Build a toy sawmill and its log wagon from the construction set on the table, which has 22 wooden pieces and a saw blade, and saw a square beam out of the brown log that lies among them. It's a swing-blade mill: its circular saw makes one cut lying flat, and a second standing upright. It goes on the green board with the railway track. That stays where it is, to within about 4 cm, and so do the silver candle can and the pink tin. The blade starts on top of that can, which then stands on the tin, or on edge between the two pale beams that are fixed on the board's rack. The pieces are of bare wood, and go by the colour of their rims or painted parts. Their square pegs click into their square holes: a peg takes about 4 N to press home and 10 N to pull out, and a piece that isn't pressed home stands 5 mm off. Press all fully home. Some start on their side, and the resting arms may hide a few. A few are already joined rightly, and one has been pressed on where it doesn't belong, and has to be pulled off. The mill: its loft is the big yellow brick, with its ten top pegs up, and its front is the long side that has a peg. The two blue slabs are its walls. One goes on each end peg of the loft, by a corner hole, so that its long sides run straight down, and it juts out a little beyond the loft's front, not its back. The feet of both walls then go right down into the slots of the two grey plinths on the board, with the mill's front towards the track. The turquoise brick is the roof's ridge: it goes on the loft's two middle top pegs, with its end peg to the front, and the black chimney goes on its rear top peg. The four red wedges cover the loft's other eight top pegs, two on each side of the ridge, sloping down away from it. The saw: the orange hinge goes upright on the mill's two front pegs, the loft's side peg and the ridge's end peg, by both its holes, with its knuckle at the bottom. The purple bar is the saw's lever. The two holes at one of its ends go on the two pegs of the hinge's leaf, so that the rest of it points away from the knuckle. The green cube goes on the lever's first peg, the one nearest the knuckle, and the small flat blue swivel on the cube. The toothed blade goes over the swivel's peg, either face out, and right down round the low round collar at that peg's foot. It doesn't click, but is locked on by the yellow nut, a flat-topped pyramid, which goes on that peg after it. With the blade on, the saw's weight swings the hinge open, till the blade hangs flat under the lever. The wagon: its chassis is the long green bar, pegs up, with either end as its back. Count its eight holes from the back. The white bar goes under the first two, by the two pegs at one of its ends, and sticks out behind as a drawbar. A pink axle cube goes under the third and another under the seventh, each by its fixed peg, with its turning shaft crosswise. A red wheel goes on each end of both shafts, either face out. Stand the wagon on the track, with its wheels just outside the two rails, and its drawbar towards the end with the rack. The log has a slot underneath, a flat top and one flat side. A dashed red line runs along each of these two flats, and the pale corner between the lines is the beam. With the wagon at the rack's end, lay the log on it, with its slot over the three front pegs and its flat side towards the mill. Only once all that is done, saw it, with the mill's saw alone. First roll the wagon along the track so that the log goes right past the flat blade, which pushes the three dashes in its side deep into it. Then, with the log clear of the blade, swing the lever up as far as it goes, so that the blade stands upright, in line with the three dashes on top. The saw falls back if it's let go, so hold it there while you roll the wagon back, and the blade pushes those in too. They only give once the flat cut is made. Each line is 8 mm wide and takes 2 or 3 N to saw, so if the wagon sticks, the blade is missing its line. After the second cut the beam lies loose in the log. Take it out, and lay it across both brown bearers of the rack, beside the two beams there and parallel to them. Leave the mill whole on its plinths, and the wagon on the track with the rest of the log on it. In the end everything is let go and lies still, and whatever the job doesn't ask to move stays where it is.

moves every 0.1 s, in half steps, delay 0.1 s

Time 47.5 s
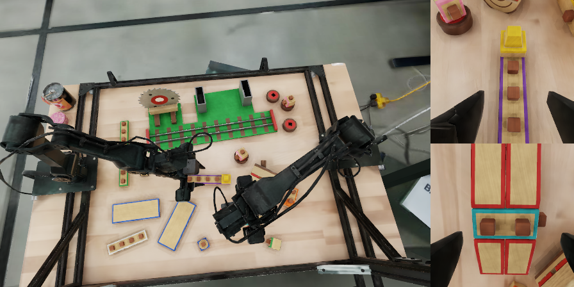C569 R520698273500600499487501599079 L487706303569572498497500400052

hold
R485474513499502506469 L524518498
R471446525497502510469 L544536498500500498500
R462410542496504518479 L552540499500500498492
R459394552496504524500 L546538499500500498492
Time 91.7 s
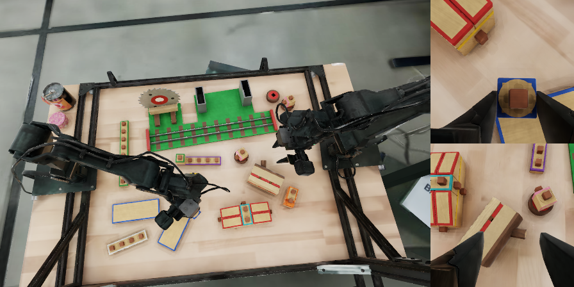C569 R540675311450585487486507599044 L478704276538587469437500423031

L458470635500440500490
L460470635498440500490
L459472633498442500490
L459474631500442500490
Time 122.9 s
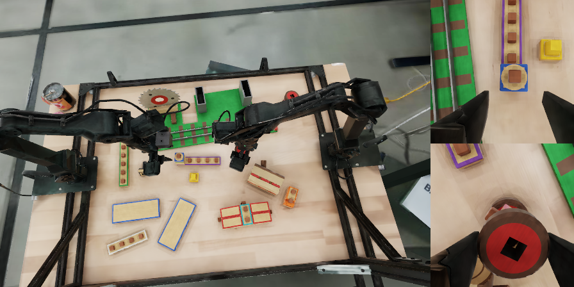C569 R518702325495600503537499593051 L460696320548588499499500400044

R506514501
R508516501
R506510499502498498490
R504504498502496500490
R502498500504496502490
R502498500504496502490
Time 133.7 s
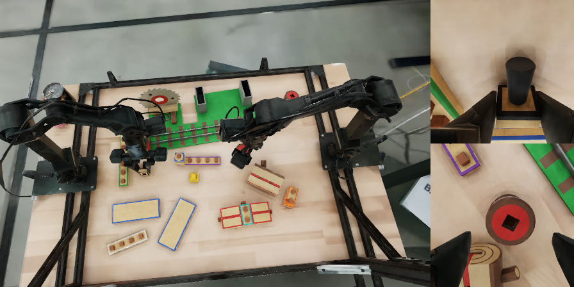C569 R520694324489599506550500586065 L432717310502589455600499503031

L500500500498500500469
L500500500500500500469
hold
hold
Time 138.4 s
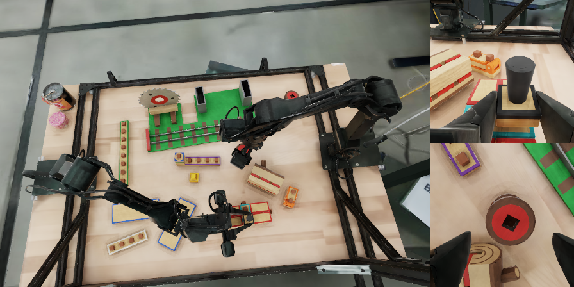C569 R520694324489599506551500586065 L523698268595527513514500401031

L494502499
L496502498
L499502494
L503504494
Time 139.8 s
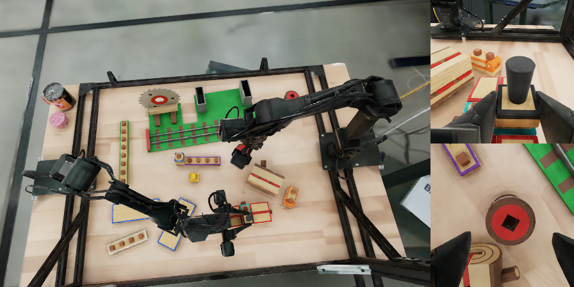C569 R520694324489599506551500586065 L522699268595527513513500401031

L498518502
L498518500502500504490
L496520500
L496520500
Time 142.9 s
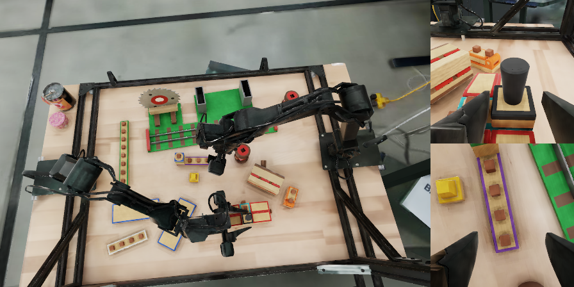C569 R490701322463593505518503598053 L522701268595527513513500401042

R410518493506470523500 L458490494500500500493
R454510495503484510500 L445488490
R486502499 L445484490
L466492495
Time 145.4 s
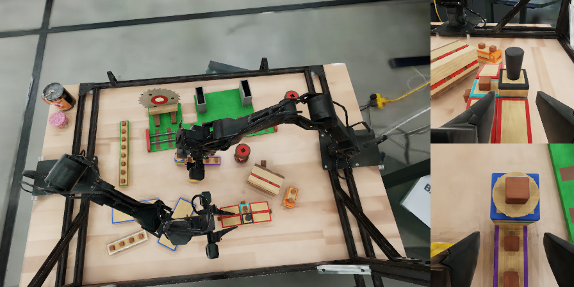C569 R470713321451587499501501600048 L511698267595527513514501401033

R480530500
R488516501500500500460
R494506499500498502460
R498500500500500502468
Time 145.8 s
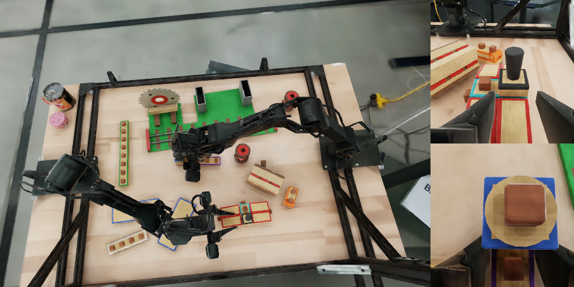C569 R467718321451587500501501600032 L511698267595527513514501401033

R500500498500500500470
R500500500500500500470
R498500500500500500470
hold
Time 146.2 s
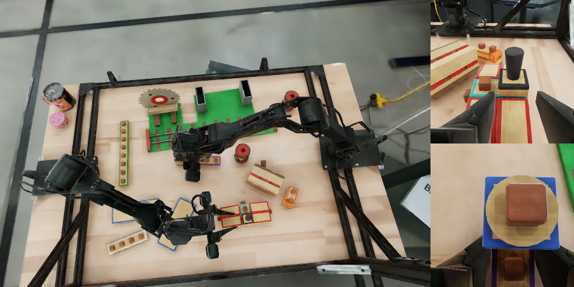C569 R467718321451587500501501600031 L511698267595527513514501401033

hold
R502468500
R502438500
R511396493502494500490
R520374486502490500490
R559396458502472498490
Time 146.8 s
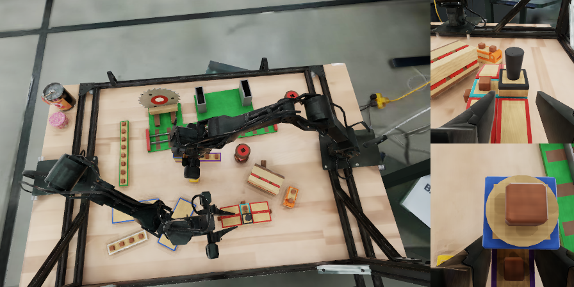C569 R468704320451587500500501600031 L511698267595527513514501401033

R593428435502454496490
R618466423503444492490
R626478426503444494490
R631488435502444496490
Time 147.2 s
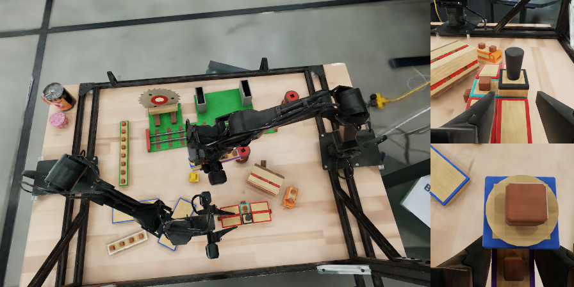C569 R486690308456589486469500595031 L511698267595527513514501401033

R635496441500444496490
R638504449500446498490
R639508454500446500490
R641518462498446502490
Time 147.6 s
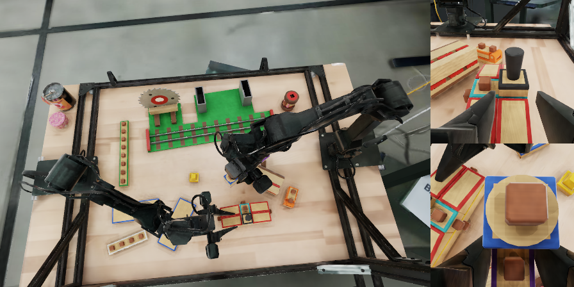C569 R513689297466589471436501577031 L511698267595527513514501401033

R640522466498446502490
R641532474496448502490
R639534478496448504490
R590550487496466502490
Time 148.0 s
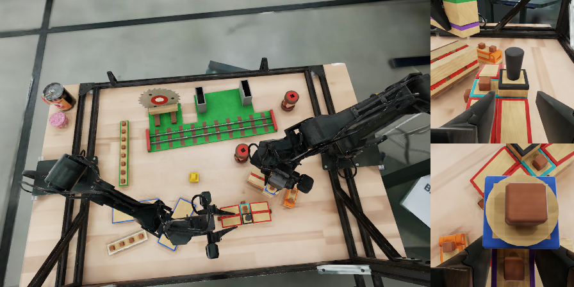C569 R541693290478588458413502549031 L511698267595527513514501401033

R541560494498482502490
R510538501
R504512500
hold
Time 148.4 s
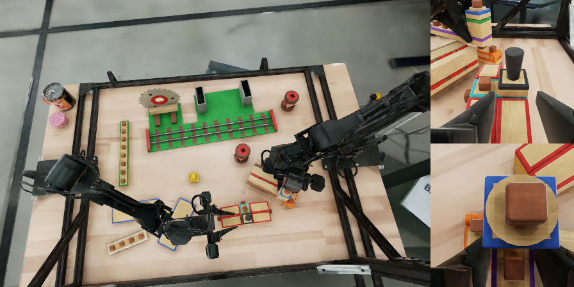C569 R550702289483587454407502538031 L511698267595527513514501401033

hold
R523506488
R544514480502500498490
R540516484
R523518492
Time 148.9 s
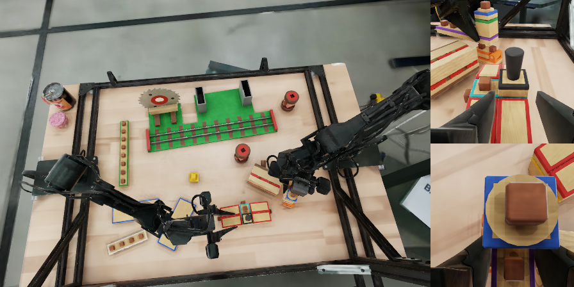C569 R555703287484587454407502537031 L511698267595527513514501401033

R517526494
R515522495
R506508499
hold
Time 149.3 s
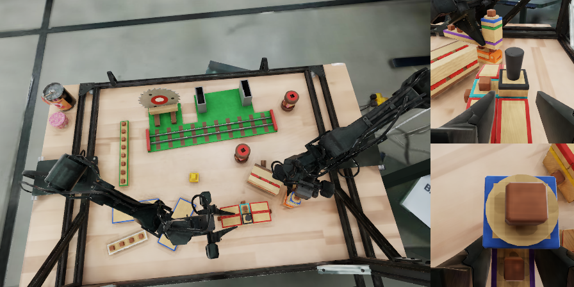C569 R558707286484588455407502537031 L511698267595527513514501401033

hold
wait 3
R500508500
R498516500
R502516502500500498490
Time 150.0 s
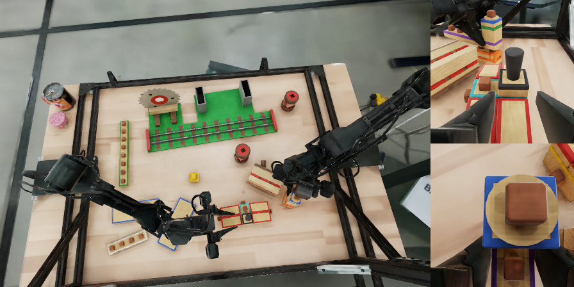C569 R558708286483588455407502537031 L511698267595527513514501401033

R504514504
R506514505504500496490
R508516505
R507516507
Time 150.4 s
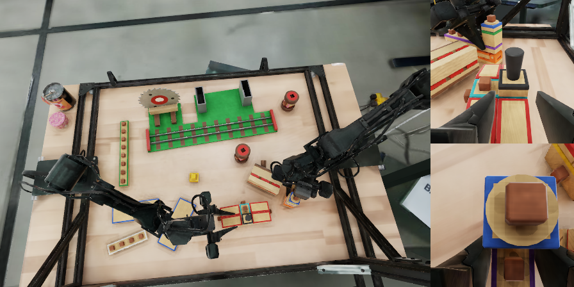C569 R559709286484588455407502537031 L511698267595527513514501401033

R507514507502502496490
R507516507
R507516507504502496490
R507512507
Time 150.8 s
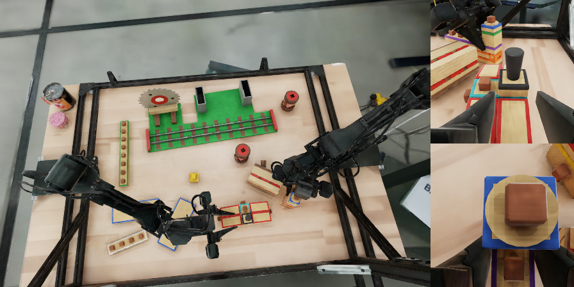C569 R559710286483587454407501537031 L511698267595527513514501401033

R507512507
R506510505
R506510505
R508510505
R506510505
R503510506
R505510507
R505510507
R506510505
R506510505
R507512507
R505510507
R505510507
R506510505
R500500498500500498490 L469492505499506510500
R495490493498500502490 L437484508500512518500
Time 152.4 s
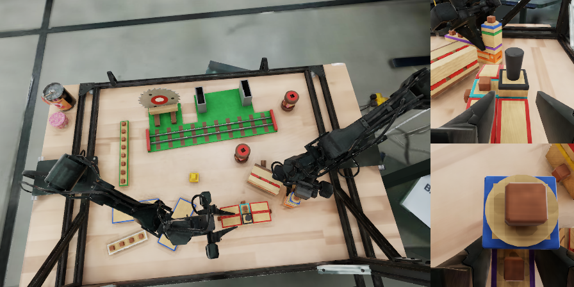C569 R559710286483587454407501537031 L510697267595527513513501401033

R494492497498500502515 L402476512499518528500
R500500500500500500515 L384472515501520532500
R500502500500500500513 L374470516500522536500
L374468517500524536500
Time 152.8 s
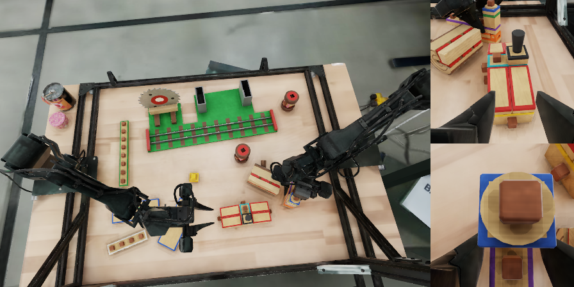C569 R558710286483588455407502538043 L494692269591542504503502400033

R505476515 L371468519498524536500
R511452527 L371470519498522536500
R505426531500504496500 L370468517500522536500
R499416532503508492500 L369468519500522536500
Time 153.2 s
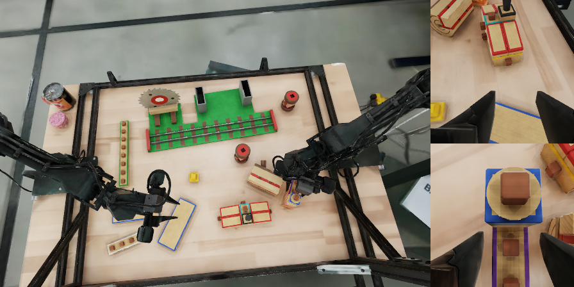C569 R560704289484588455408502538044 L466684273575566489486499401033

R459414508508528481535 L372466517500524536500
R427424485511544471535 L374464517498524536500
R407438469513552469523 L396470514499520530500
R405450466515552471505 L420478512500514522500
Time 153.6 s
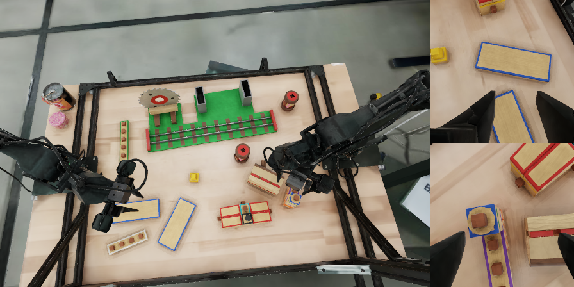C569 R552690290487592462416510553074 L443678277556580480473494404033

R407464463517552474500 L459488506501506510500
R410474459519554476500 L486496501
R414488457520554480500
R416498455520554482500
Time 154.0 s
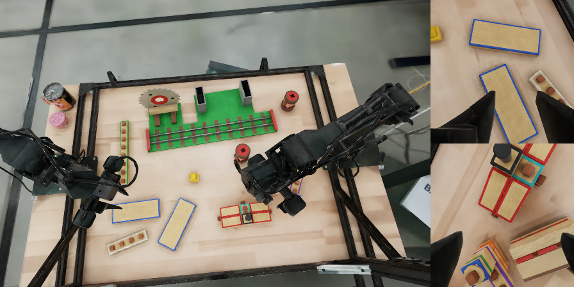C569 R532682282495598479447515584079 L433675278547585476468491406033

R422512454521554486500
R428522455523554488500
R451544467517538494500
R472562481510524497500
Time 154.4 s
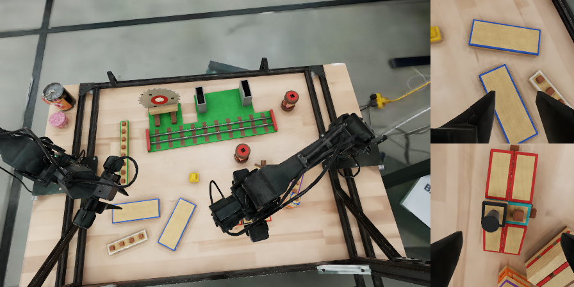C569 R517685273500600496481504598079 L433675278547585476468491406033

R487544493504510498500
R496516496
hold
hold
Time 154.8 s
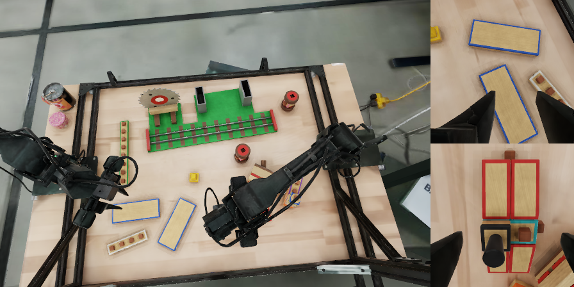C569 R515693272501600499489501599079 L433675278547585476468491406033

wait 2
R498526500
R498556500
R498566500500498500500
R498562500
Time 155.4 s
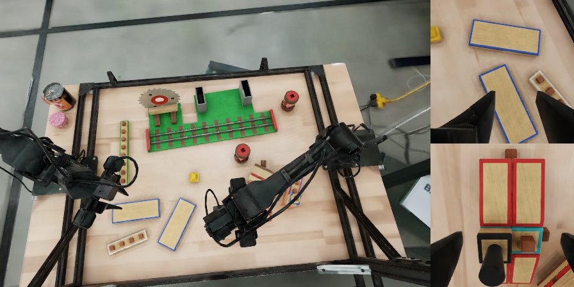C569 R515699271501600499488501599079 L433675278547585476468491406033

R500548500
R498536500
R500520500500500500460
R500508500500500500460
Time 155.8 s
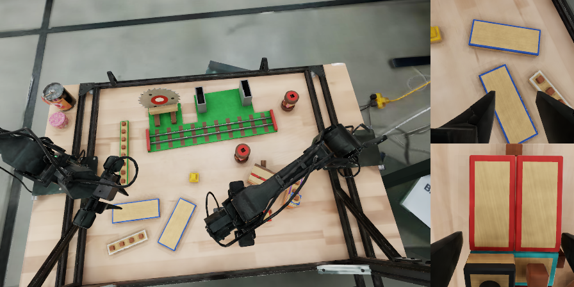C569 R515708271501600499488501599073 L433675278547585476468491406033

R500500500500500500460
R500500500500500500460
R500500500500500500460
R500500500500500500460
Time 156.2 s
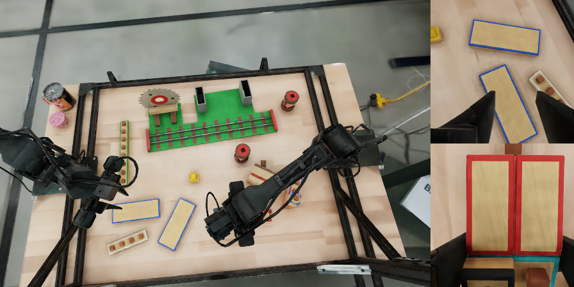C569 R515709272501600499488501599063 L433675278547585476468491406033

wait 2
R502472502500508500490
R502442502500516500490
R500452504498546500490
R499478508498570500490
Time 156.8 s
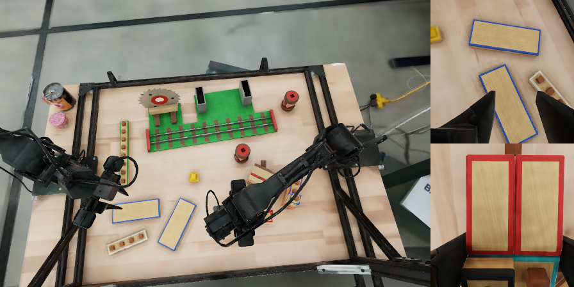C569 R515704272501600499492501600063 L433675278547585476468491406033

R499498510498582498490
R499500508498582498490
R499500510498580500490
R499502510498580500490
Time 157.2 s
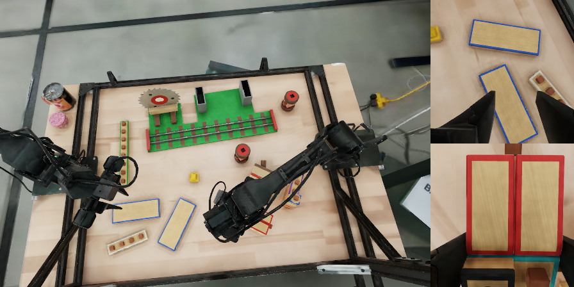C569 R515701274501600500542500591063 L433675278547585476468491406033

R499516508498564500490
R498532504498546500490
R500524502498522500490
R500508500498508500490
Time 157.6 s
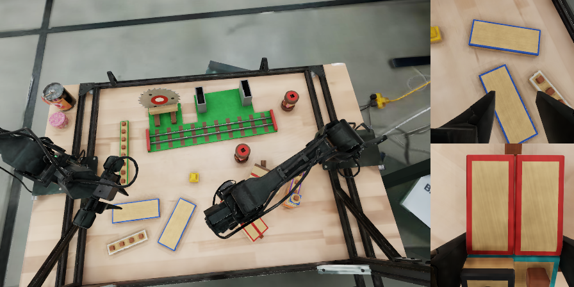C569 R515705275501600500579500562063 L433675278547585476468491406033

hold
hold
hold
hold
